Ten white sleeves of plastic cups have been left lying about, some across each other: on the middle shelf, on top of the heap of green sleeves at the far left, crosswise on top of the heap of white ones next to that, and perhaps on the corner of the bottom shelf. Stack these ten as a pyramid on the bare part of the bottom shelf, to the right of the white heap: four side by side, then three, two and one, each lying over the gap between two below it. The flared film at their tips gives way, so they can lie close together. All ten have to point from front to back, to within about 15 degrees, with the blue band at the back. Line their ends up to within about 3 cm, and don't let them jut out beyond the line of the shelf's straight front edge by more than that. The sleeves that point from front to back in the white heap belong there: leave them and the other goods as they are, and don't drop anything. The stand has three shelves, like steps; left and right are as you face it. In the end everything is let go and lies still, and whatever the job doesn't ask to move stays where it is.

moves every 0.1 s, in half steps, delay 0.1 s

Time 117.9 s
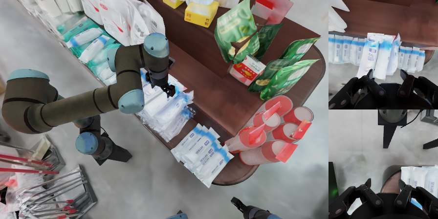C568 R587740206500600500429500571088 L480668344499600500582500442088

L447468511
L487494503
hold
hold
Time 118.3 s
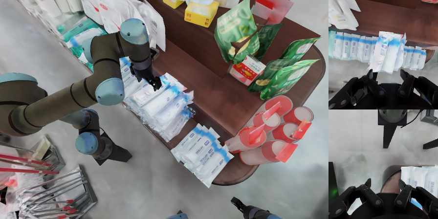C568 R587740206500600500429500571088 L473664345500600500582500443088

hold
L499502508
L500508534
L499516572
L493526614
L478534650
L459544683
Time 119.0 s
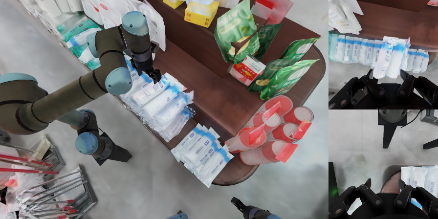C568 R587740206500600500429500571088 L472668363500600499582500443088

L433552710
L400562731500498500500
L364570741
L327580740
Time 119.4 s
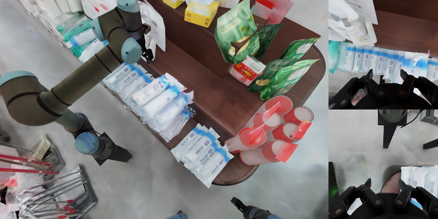C568 R587740206500600500429500571088 L456679403500600499583499444088

L378554652
L357556644501498502500
L323564644
L337558629
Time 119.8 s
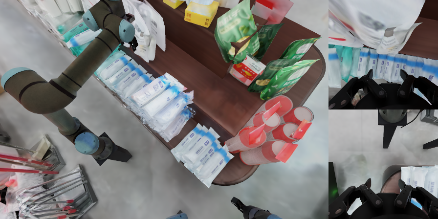C568 R587740206500600500429500571088 L427690433500600500583500445088

L331560608
L311564599
L327558587
L338554563
